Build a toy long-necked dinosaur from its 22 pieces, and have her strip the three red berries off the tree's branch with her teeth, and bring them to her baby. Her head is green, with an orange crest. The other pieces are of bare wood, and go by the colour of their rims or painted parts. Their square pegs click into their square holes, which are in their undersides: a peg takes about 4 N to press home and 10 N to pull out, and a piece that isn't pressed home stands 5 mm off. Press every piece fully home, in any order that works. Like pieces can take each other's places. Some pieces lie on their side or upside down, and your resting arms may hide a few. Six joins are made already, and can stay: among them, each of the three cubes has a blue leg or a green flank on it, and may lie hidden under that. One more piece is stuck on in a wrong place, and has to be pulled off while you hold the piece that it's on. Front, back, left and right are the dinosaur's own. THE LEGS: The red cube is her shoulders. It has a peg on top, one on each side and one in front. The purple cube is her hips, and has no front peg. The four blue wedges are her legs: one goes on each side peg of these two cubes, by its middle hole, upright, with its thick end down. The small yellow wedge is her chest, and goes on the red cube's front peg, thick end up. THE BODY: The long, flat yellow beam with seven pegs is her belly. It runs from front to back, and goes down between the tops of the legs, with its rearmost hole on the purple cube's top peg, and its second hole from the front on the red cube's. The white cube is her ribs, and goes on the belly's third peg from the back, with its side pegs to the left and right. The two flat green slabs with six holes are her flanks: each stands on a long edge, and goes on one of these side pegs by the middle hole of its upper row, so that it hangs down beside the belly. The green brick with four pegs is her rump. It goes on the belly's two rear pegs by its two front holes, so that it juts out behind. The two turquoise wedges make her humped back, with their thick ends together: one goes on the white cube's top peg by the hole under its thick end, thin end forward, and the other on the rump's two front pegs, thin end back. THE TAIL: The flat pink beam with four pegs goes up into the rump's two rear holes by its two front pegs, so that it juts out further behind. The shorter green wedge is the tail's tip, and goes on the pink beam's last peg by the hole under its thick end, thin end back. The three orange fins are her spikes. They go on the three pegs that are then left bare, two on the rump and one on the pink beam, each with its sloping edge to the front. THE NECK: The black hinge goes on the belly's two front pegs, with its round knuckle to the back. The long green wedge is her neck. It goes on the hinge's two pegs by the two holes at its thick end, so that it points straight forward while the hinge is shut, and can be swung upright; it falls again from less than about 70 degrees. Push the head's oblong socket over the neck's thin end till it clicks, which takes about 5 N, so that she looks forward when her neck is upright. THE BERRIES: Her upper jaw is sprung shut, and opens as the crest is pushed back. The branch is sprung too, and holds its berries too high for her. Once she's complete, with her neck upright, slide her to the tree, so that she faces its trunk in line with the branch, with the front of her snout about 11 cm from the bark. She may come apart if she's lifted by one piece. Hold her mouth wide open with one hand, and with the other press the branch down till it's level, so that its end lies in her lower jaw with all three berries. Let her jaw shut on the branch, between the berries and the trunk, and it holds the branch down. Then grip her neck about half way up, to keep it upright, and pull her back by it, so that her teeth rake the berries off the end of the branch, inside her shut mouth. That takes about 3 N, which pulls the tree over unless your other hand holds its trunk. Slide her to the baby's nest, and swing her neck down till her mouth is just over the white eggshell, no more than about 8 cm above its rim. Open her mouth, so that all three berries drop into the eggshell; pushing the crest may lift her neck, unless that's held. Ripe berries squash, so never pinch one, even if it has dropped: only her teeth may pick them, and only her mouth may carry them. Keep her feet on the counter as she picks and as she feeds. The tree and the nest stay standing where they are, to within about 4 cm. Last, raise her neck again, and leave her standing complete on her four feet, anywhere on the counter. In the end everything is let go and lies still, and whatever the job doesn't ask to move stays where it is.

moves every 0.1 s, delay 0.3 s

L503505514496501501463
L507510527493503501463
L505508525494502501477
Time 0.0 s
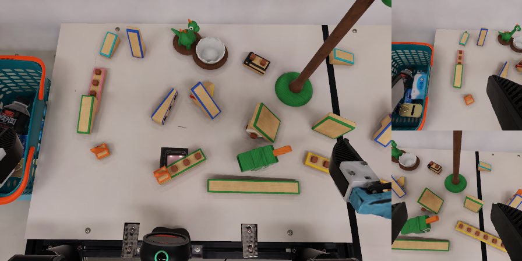C573 R564596275496566575600499506094 L423597278497565576600502503094

L505515524493501501495
L506521525492502500500
L507527527491502500500
L507534527490502500500
L507538524490502500500
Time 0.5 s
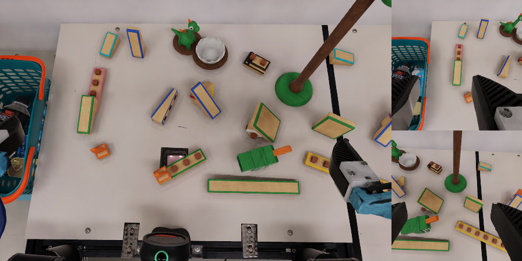C573 R564596275496566575600499506094 L425603286498573568600504499058

L507540522490503500500
L507540521490503500500
L507542520489502500500
L506540519490502500500
L507541519490502500500
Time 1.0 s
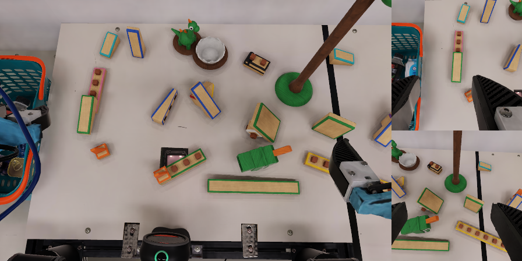C573 R564596275496566575600499506094 L427621295498585553600505496058

L507542518490502500500
L507542517491502500500
L507542517491502499500
L508542517491502499500
L507539516491501499500
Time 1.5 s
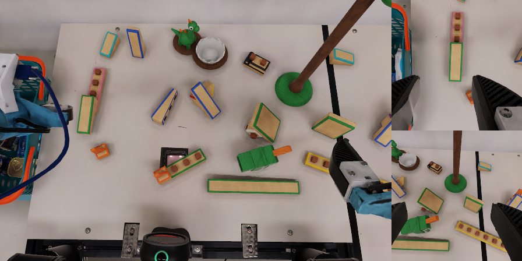C573 R564596275496566575600499506094 L427637301498591541600505494058

L505529511494501500500
L505524509495501500500
L505520509496501499500
L505520509496501499500
L505517508497501499500
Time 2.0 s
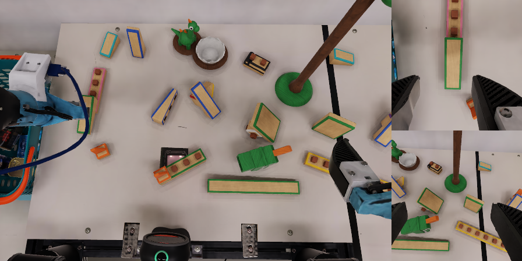C573 R564596275496566575600499506094 L429651305498596530600505492058

L504512508498500499500
L504509508
L504508508499500499500
L504507508
L504507507499500499500
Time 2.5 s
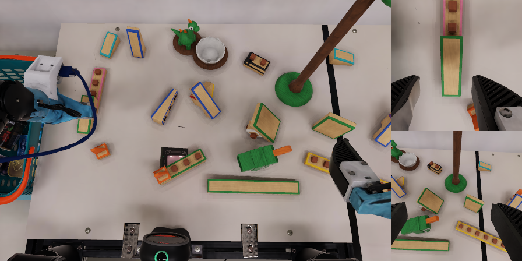C573 R564596275496566575600499506094 L429658307498597523599504491058

L504506507
L504504506
L504501506
L504500505
L504499505
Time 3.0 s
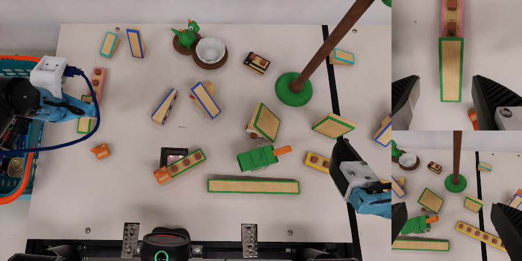C573 R564596275496566575600499506094 L429661308498598521599504491058

L504499505
L504499504
L504499504
L504500504
L504500504
L504499504
L504500504
L504500504
L504500504
L505508507
L505514509500500500500
L505518509
L504517507
L502512505
L502511502
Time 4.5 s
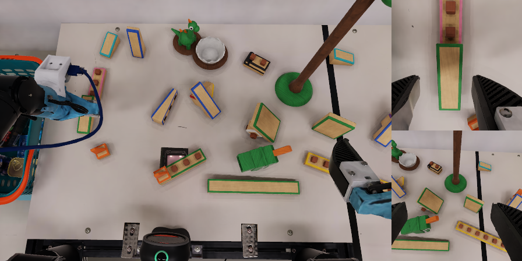C573 R564596275496566575600499506094 L430665310498598521599504490058

L502511501
L501511501
L501512501
L501511501
L501510500
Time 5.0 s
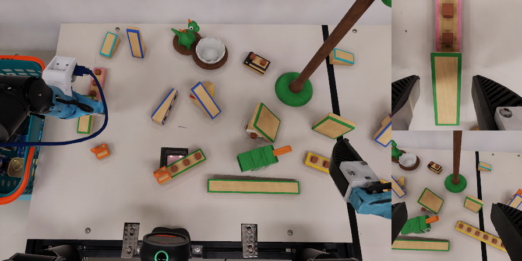C573 R564596275496566575600499506094 L431669312498598522599504490058

L501507500
L501505499
L501504499500500500460
L501503498500500500460
L501503498499500500460
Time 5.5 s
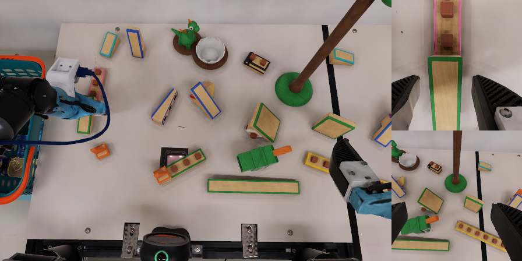C573 R564596275496566575600499506094 L431671313498598522599504490051

L501503498499500500470
L501503498499500500470
L501503498499500500470
L501503498
L501503498
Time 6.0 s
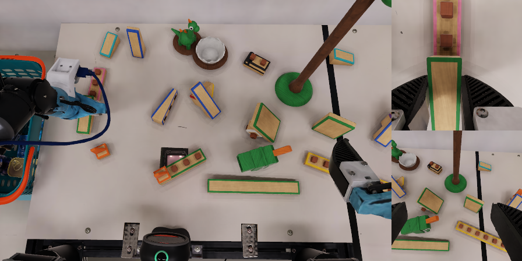C573 R564596275496566575600499506094 L431671313498597522599504490031

L501503498
L501502498
L501502498
L501502498
L501502499
L501502498
L500502499
L500502499
L501502498
L501502498
L500502499
L501491498
L500481498
L501477495499506500490
L501474494501511500490
L502476495503517500490
L502479494503520500490
L502483492502521500490
L501487490502522500490
L501491489501522499490
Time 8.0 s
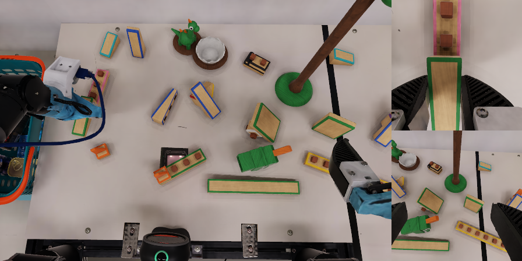C573 R564596275496566575600499506094 L432666309501598520597504475031

L502494488501522499490
L502497487501522499490
L502499488501521500490
L501497492501515500490
L501498494501510499490
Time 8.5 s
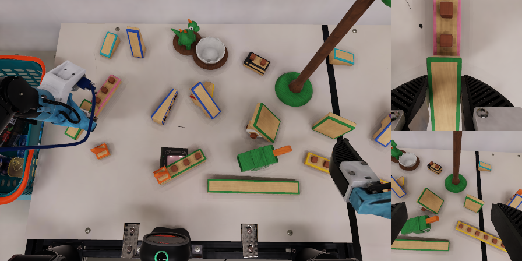C573 R564596275496566575600499506094 L432665305508598520585504447031

L501500496501506499490
L501502496501506499490
L500502497502506499490
L500502499503506499490
L500501501503504499490
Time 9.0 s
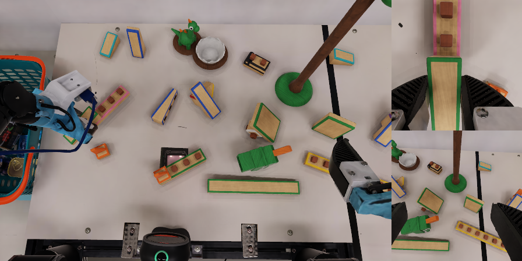C573 R564596275496566575600499506094 L432667302511598517575503434031

L499499503503502500490
L499497504
L499496503
L499496503
L499496502
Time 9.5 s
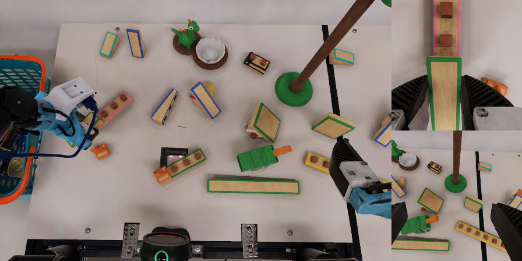C573 R564596275496566575600499506094 L433669301513598517571503430031

L499496503
L499496503
L499496503
L499496503
L499495503
L499496502
L499496502
L500496502
L499499502
L499502502501500499490
L499505502
L500505501
L500505501
L500504500
L500503501
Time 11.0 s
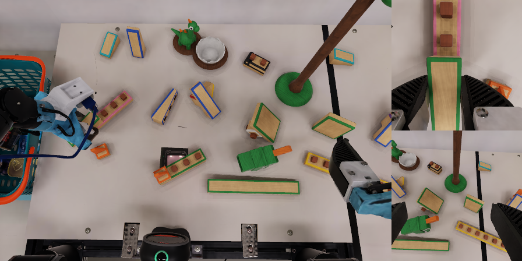C573 R564596275496566575600499506094 L432670301513597518570504429031

L500503501
L500503501
L500502500
L500501500500500499521
L499501500500500499521
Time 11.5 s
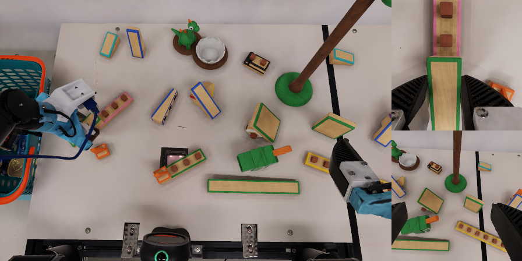C573 R564596275496566575600499506094 L432671302513597519570504429031

L500501500500500499517
hold
hold
hold
hold
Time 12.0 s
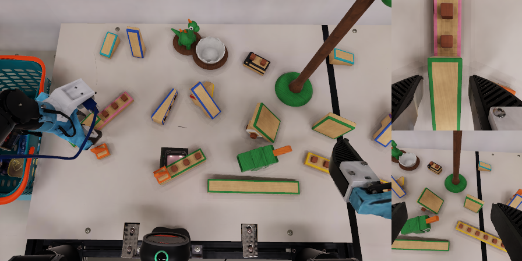C573 R564596275496566575600499506094 L432671302514597519570504429050

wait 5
L497488497
L495476495
L497463486500504501500
L500455479500509501500
L505464473500514502481
L508476472499517502481
L509485475499516502490
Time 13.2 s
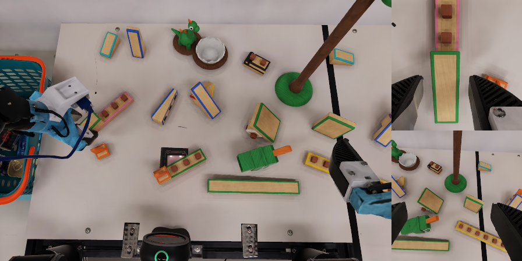C573 R564596275496566575600499506094 L432663299515597519569504427050

L509495478499514501500
L508501481499511501500
L508504484499509501500
L508503487499508501500
L507501489500507500500
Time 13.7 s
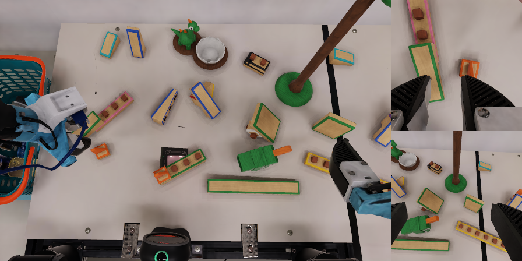C573 R564596275496566575600499506094 L434658291517597516554505416032

L506501490500506500500
L507501491500506500500
L507501492501506500500
L506499495501504500500
L504497498
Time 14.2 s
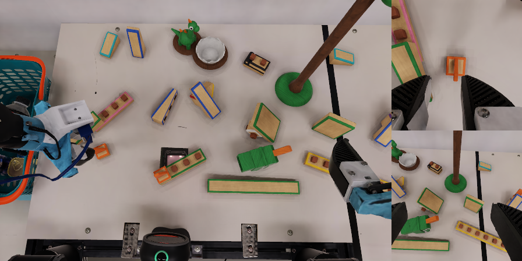C573 R564596275496566575600499506094 L436660286518598513547503412032

L502496500
L502497500
L502496500
L501496500
L502496500
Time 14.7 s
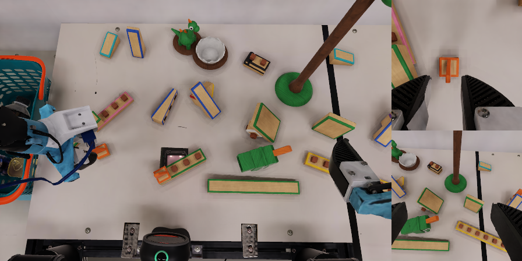C573 R564596275496566575600499506094 L437661285518598512544503410032

L502497500
L501497500
L501497500
L502497500
L502497500
L501497500
L504505501
L506512502
L506516502
L506516502
L505511502
L504509502
L504508501
L504508501
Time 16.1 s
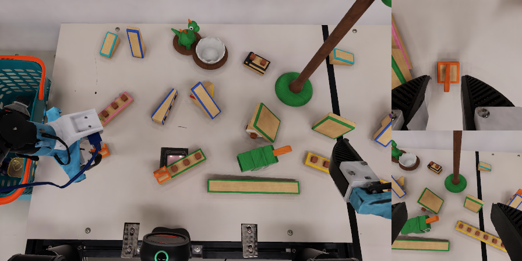C573 R564596275496566575600499506094 L439666286518598513544504410032

L504508501
L504508501
L504508500
L503505500
L503502500
